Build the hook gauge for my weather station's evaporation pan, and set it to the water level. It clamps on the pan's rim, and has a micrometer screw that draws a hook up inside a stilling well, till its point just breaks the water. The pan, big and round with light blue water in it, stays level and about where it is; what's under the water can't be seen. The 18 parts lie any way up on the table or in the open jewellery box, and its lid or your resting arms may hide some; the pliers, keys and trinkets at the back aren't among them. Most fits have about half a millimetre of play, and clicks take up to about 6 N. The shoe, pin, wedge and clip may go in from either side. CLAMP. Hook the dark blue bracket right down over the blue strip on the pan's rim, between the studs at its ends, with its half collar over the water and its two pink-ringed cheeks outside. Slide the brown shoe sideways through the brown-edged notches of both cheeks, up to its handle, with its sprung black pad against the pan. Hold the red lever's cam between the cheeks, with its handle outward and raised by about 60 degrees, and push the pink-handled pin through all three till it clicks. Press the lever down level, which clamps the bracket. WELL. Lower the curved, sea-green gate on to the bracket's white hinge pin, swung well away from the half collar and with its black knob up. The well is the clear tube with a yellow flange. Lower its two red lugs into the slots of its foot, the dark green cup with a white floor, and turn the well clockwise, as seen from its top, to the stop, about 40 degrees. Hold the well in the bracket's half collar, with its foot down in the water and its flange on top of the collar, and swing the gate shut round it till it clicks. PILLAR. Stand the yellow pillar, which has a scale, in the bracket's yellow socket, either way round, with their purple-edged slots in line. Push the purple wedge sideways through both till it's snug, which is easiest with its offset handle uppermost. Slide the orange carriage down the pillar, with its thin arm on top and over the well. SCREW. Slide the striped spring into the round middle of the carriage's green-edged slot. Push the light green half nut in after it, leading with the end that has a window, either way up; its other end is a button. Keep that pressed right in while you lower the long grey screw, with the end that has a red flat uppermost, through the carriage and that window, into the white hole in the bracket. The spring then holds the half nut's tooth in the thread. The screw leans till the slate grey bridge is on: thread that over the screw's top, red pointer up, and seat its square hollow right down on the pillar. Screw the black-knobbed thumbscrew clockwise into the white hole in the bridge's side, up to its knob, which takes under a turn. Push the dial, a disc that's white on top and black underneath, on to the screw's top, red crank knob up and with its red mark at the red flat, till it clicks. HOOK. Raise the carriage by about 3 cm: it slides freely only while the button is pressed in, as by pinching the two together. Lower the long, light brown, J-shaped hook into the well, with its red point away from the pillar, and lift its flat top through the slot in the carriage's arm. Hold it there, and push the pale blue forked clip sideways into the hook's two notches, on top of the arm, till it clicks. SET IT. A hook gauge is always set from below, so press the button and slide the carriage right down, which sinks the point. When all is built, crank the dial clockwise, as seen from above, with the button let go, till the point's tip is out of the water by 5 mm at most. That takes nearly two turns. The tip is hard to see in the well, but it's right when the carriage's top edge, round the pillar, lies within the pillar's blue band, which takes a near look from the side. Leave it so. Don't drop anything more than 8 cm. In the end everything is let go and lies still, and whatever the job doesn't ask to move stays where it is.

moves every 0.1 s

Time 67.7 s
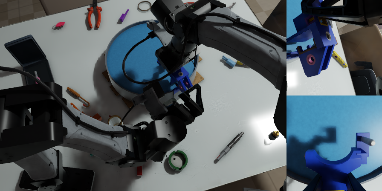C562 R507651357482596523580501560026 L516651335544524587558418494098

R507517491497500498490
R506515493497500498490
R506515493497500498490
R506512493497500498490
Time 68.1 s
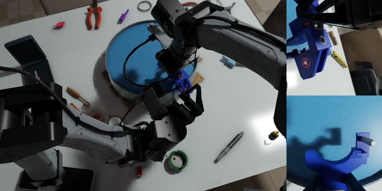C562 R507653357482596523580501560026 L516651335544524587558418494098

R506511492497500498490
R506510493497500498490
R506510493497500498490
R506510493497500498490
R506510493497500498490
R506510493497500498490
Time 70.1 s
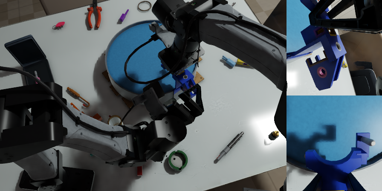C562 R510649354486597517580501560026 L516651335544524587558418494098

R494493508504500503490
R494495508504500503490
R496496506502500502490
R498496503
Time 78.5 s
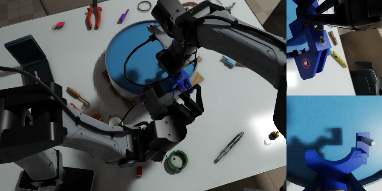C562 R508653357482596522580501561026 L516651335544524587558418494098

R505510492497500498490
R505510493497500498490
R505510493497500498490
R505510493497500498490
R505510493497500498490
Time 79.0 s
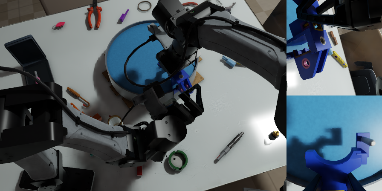C562 R508653357481596523580501561026 L516651335544524587558418494098

R505510493497500497490
R505510493496500497490
R505510493496500497490
R504510493496500497490
R504509494497500498490
R504509495497500498490
R504509494497500498490
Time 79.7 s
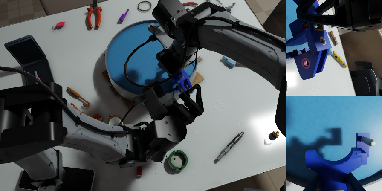C562 R508653357481595523580501561026 L516651335544524587558418494098

R504509495497500498490
R504509494497500497490
R504509494497500497490
R504509495497500498490
R503509495497500498490
R504509494496500498490
R504509494496500498490
R503509495497500498490
R504502495497500498490
R504496495497500497490
R504489495497500498490
R500480501
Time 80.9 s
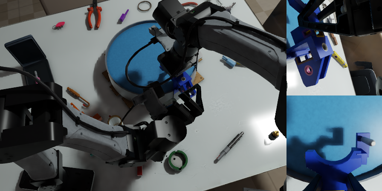C562 R509654355484597520580501561026 L516651335544524587558418494098

R498473503
R499468503
R498478503
R497487506503500502490
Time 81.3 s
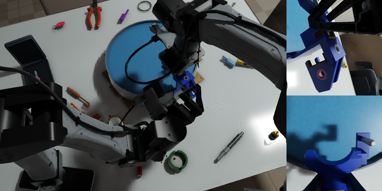C562 R510650353486598516580501560026 L516651335544524587558418494098

R493490510505500503490
R493492510505500503490
R495493508504500502490
R496493506503500502490
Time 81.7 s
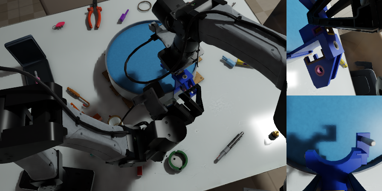C562 R510650354485597517580501561026 L516651335544524587558418494098

R496493506502500502490
R496493506502500502490
R496492506503500502490
R496492506503500502490
R496492506503500502490
R496492506503500502490
R496492506503500502490
R497493504
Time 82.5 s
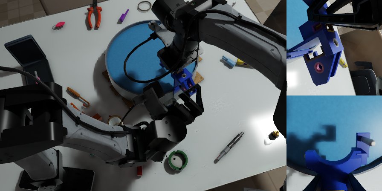C562 R509649355484597519580501561026 L516651335544524587558418494098

R498495503
R499497501
R500498501
hold
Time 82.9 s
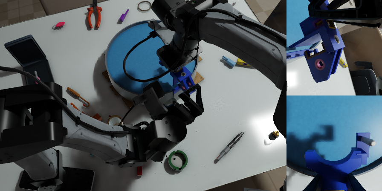C562 R509649356484597520580501561026 L516651335544524587558418494098

hold
R500502500
R501505500
R502508499
R504511496
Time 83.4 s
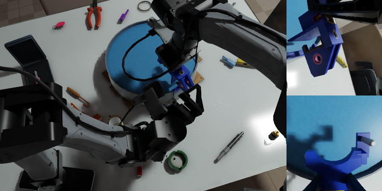C562 R508648357482596522580501561026 L516651335544524587558418494098

R506514493497500498490
R507515492497500497490
R506513492497500498490
R507512492497500498490
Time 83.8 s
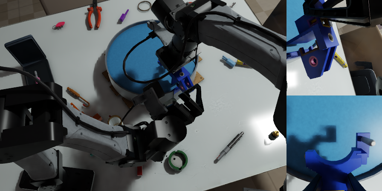C562 R508650357482596522579501561026 L516651335544524587558418494098

R506510492497500498490
R506508493
R506507493
R505507493
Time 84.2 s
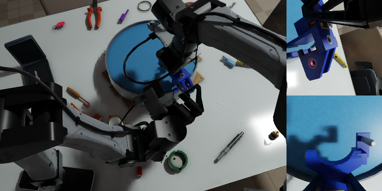C562 R508651356483596521579501561026 L516651335544524587558418494098

R506507493
R504504495
R502500497
R502498498
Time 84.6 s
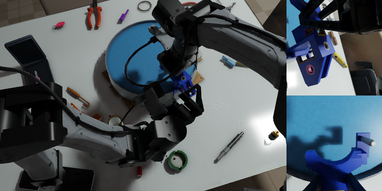C562 R509653355484597519579501561026 L516651335544524587558418494098

R502498499
R502498499
R502497499
R501497499
R501497499
R501497499
R501497499
R501497499
R500498499
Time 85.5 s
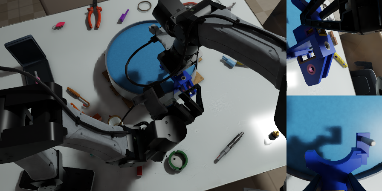C562 R509653355484597519580501561026 L516651335544524587558418494098

hold
hold
R500502499
R499504499
R500506499
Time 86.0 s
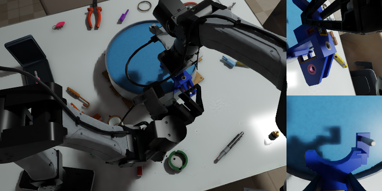C562 R509653355483597520580501561026 L516651335544524587558418494098

R500508498
R499511499
R499513499
R499511499
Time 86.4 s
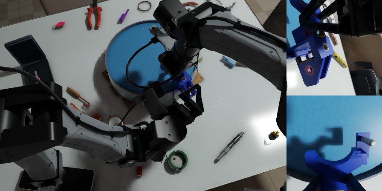C562 R509654355483596520580501561026 L516651335544524587558418494098

R499510499
R499508499
R499508499
R499508499
R499508499
R499508499
R499508499
R499507499
R499507499
R500507499
R499506499
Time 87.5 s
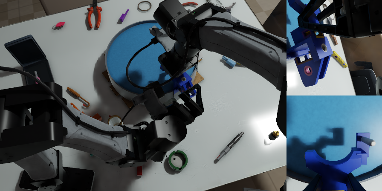C562 R509654355483596520580501561026 L516651335544524587558418494098

R499506499
R500505499
R500502499
hold
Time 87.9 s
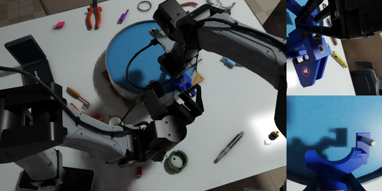C562 R509656355484597520580501561026 L516651335544524587558418494098

hold
R499503500
R499507500
R500507499
R500508500
R500508500
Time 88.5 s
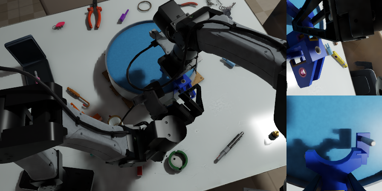C562 R509657355484597520580501561026 L516651335544524587558418494098

R500508499
R499508499
R499508500
R500508500
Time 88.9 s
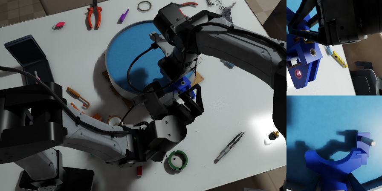C562 R509660355484597519580501560026 L516651335544524587558418494098

R500505500
hold
hold
hold
R500503500
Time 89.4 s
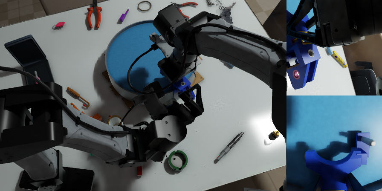C562 R509661355484597519580501560026 L516651335544524587558418494098

R501505500499500499490
R501507500
R500507500
R500507499
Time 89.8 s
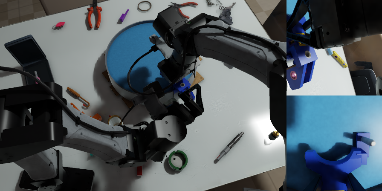C562 R509663355484597519580501560026 L516651335544524587558418494098

R501508499
R502507499
R502504499
R502504499
R501504499
R501504499
R501504499
R502504499
R502504499
R502504499
R501504499
R501504499
R501504499
R502504499
R501503499
R501502499
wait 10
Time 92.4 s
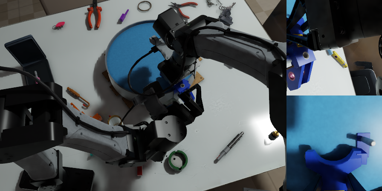C562 R509664355484597519580501560026 L516651335544524587558418494098

R500501500500500500514
R500501500500500500509
R500500501500500500505
R497492504
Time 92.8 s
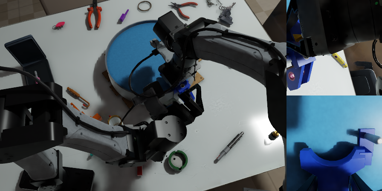C562 R510666354486597517580501560035 L516651335544524587558418494098

R497492504
R497492504
R497493504
R497493504
R497493503
R497493503
R498493503
R498494503
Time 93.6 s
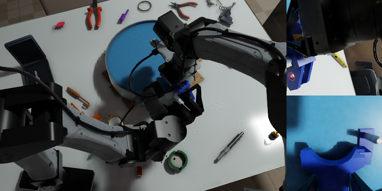C562 R510666354486598517580501560034 L516651335544524587558418494098

R498494503
R498495502
R498495502
R499497501
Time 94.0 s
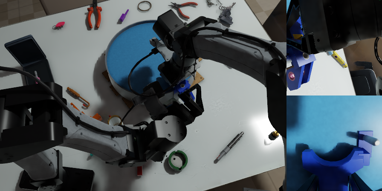C562 R509665355485597518580501560034 L516651335544524587558418494098

R499497501
R499497500
R499497500
R500497500
R500498501
R500498500
R499497500
R499498500
R500498501
R500498500
R500498500
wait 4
R503487497
